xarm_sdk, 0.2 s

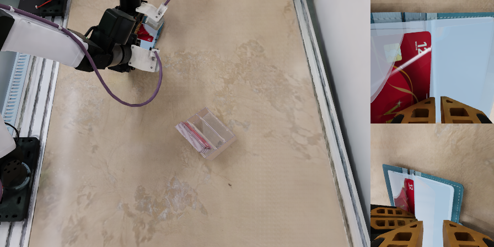R 263 47 37, 27 64 -72, -23 -68 -69, 15. L 245 118 20, -10 -34 -93, -28 -89 36, 0. Camera 382 -537 753, 2 44 -90, 100 -3 1
right.set_servo_cartesian([263.2, 46.7, 36.9, -136.1, -2.3, -20.5])
right.set_gripper_position(138)
left.set_servo_cartesian([244.8, 117.5, 19.9, 158.9, -0.5, -17.5])
left.set_gripper_position(0)

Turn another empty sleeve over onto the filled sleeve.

right.set_servo_cartesian([263.1, 46.6, 37.6, -136.5, -2.5, -20.3])
right.set_gripper_position(131)
left.set_servo_cartesian([242.2, 124.2, 10.8, 152.3, 0.0, -17.9])
